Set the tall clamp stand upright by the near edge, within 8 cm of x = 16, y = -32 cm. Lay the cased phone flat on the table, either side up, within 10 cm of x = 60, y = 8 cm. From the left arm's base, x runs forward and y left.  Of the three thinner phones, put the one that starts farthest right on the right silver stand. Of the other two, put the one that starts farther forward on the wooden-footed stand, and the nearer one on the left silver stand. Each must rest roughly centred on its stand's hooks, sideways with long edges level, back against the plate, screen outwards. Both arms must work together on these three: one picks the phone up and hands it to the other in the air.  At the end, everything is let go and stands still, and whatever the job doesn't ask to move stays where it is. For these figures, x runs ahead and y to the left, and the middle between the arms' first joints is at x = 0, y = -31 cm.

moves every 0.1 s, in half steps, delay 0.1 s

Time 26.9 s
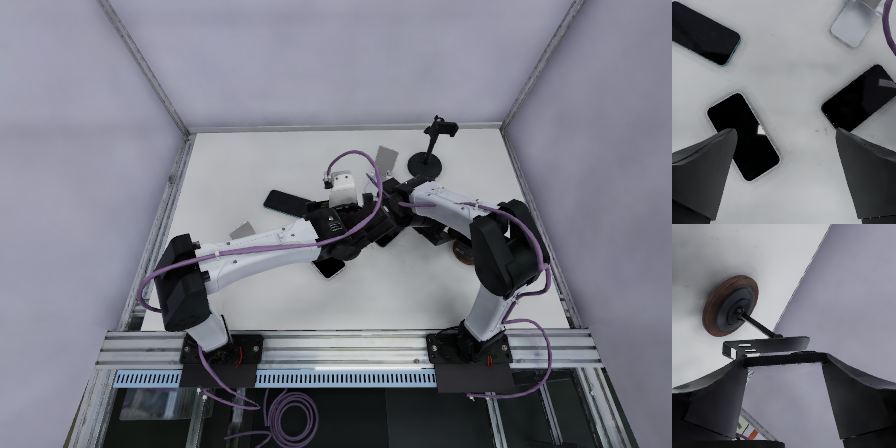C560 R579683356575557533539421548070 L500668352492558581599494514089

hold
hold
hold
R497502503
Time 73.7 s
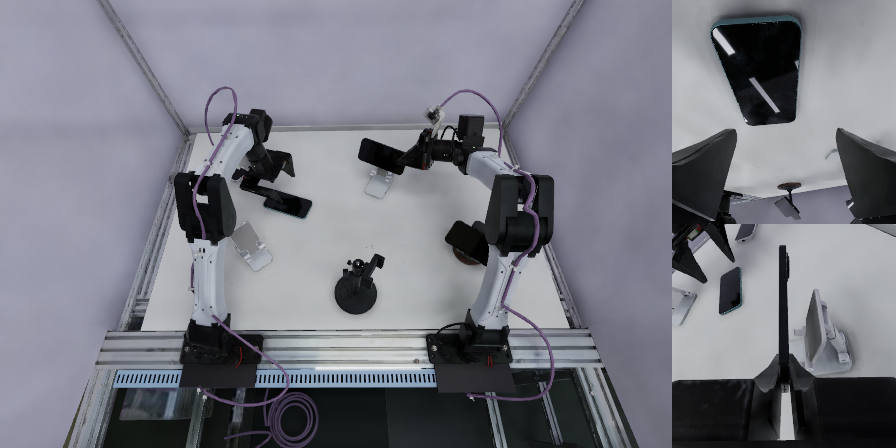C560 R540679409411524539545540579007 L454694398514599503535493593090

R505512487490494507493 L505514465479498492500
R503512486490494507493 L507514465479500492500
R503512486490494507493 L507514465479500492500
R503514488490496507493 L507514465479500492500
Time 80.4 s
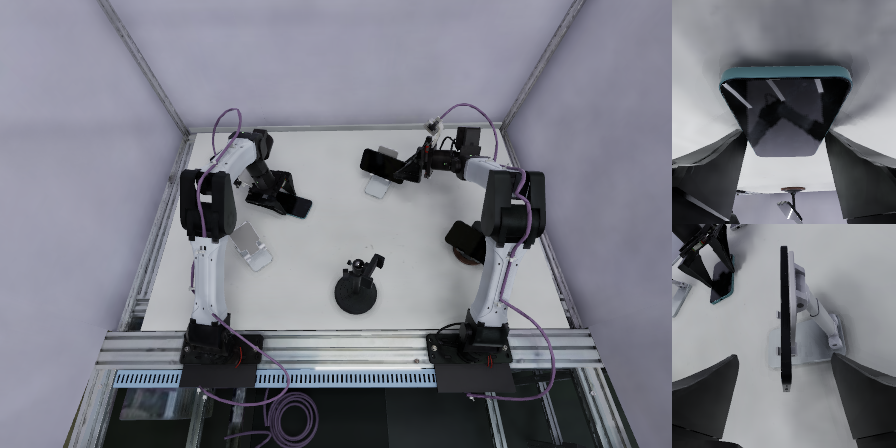C560 R543690410410523536543546578089 L455708393518598494535500594070

R513492499 L498480496
R526486495 L499460492
R545474489 L496432486
R562462488504498498500 L495404483
R562458487504496500500 L495392489
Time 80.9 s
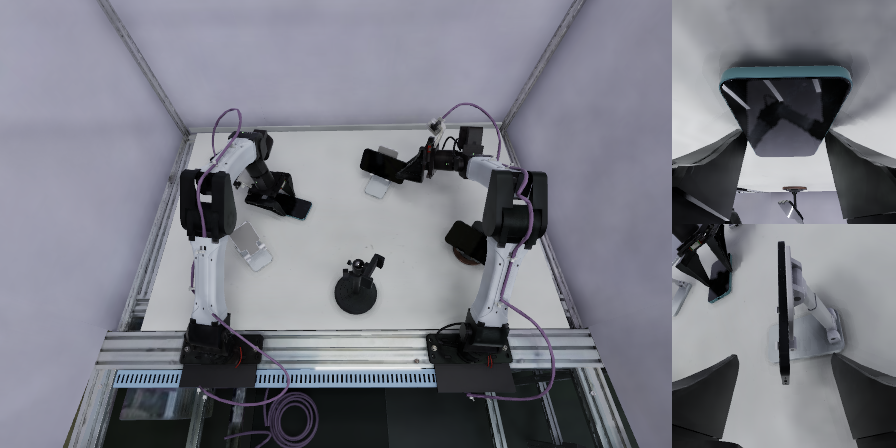C560 R546689409410524537544547577089 L454708391518598490535503594070

R553434477509492501500 L498358490512496502490
R543418464508488503500 L498332486517492504490
R524434466506488504500 L499358487516492502490
R493414464510486502500 L506366484522484506490
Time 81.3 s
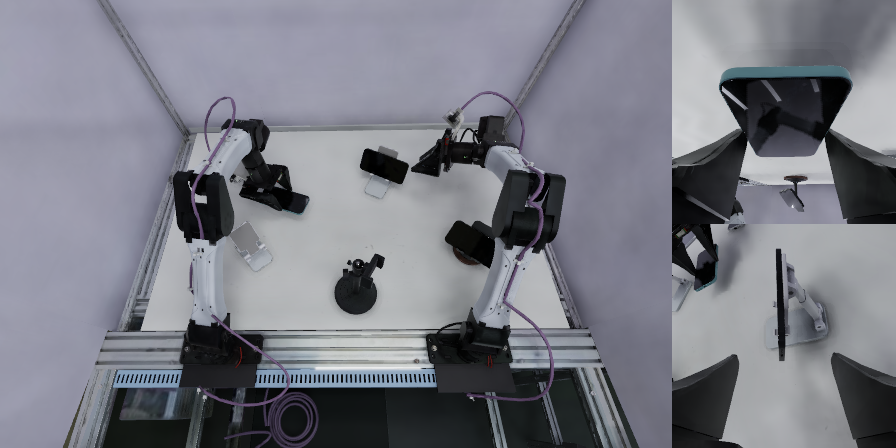C560 R555680409411525538545542578089 L453695390516598491534503594070

R462404462513482501500 L511384484526474510490
R432416459517478499500 L515410489524472511490
R412428462525474498500 L518430492524472509490
R400452460528472499500 L519448503524476505490
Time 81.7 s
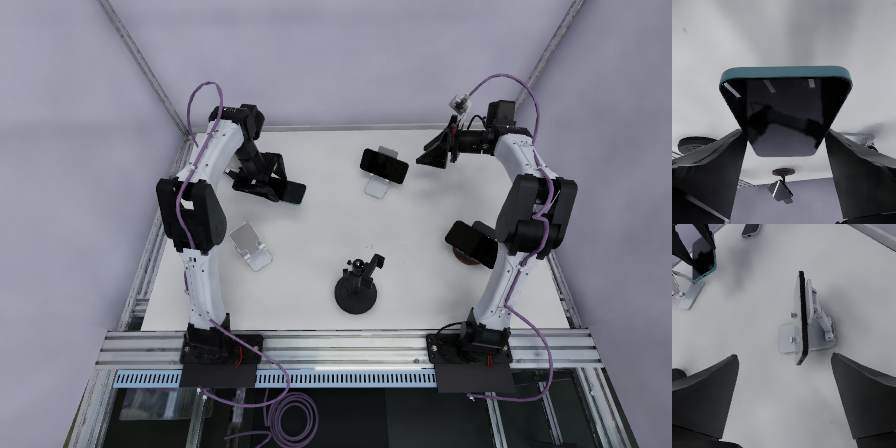C560 R553667405410524535542535584089 L453680387512599501524496597070

R401482462528474499500 L513466505521478504490
R406508469526476500500 L510468513523478503490
R413518474526478500500 L512462517527482502490
R411518480530480498500 L514456518529484501490
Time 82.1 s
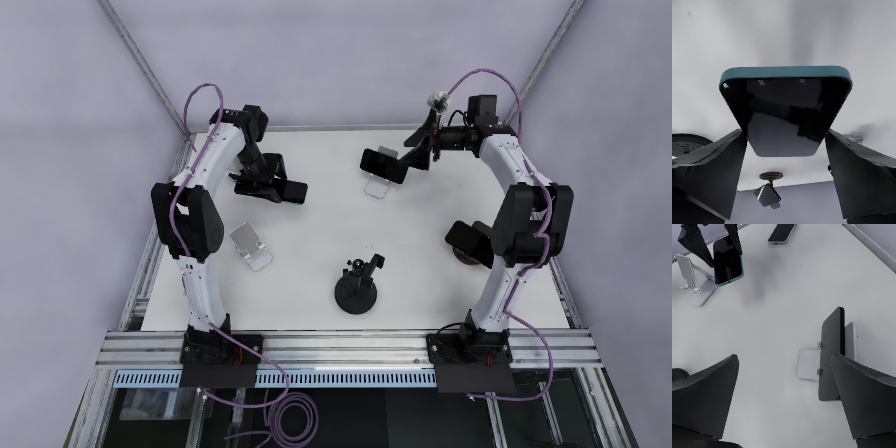C560 R537661399406521526531522592089 L454679385509600505515494599070

R411518480532480499500 L516454517528486499490
R411518480534482498500 L516456517526486500490
R411518482535482500500 L514460518526488500490
R412522483536484502500 L513462516523488499490
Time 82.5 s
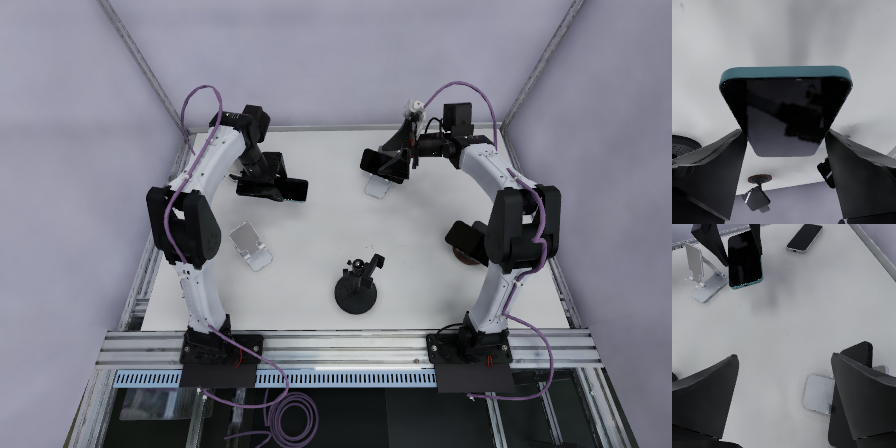C560 R523662395403519518520509598089 L455678386507599511509488599070

R410524484536484502500 L513462514523490499490
R438520492527490502500 L511460515522492499490
R438516492526490504500 L511460515522492499490
R433522492526490504500 L513460514522492499490
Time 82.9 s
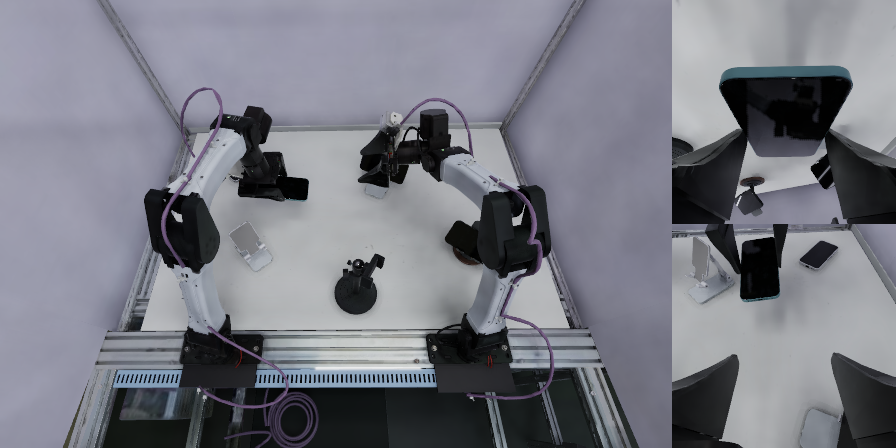C560 R510663391402516511511494599089 L456677386506599514505486599070

R419532485527488506500 L513462514523492497490
R434532487519490503500 L512462512521494498490
R431540491515490504500 L510462513521494498490
R439548500512494503500 L511460515521496498490
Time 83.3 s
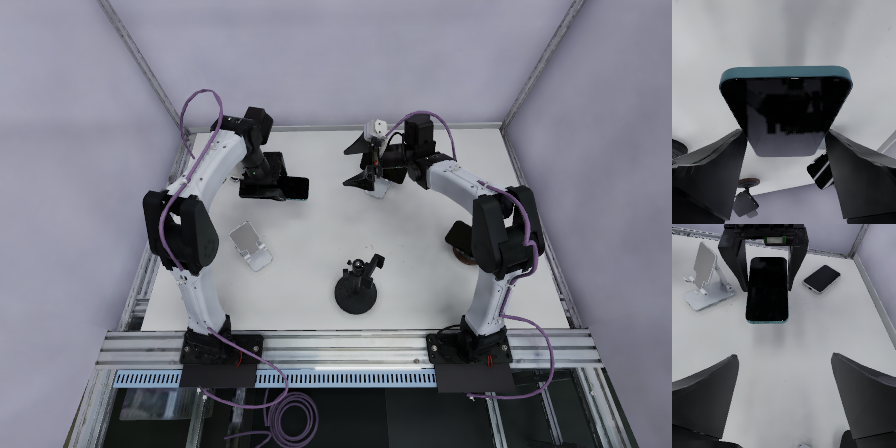C560 R499661388401511506504480598089 L456677385505599516502484599070

R440558502510496502500 L513462514521496498490
R441566499505496502500 L512462512521496498490
R448564496503496501500 L513462514521496498490
R460560502 L510462513521496498490
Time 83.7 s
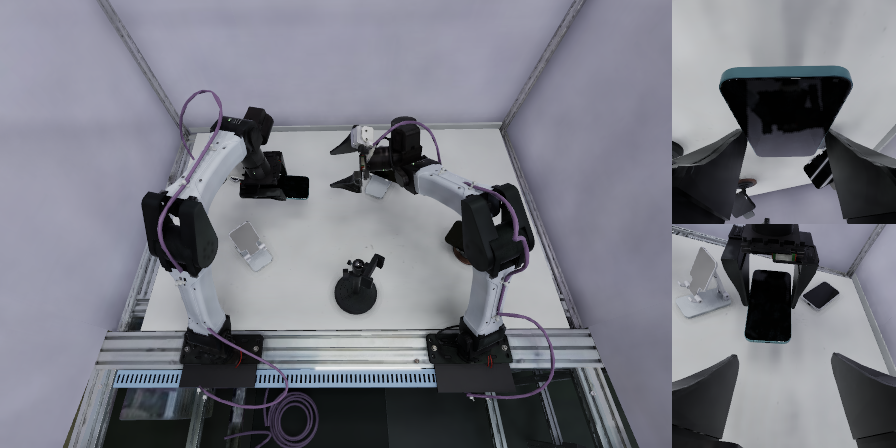C560 R491662387400508503500471596089 L456676385505598518501482598070

R470560506 L511462515519496498490
R473560507492502497500 L510464513519498498490
R475558508490502498500 L510466513516498497490
R475556508490502498500 L507476510513498499490
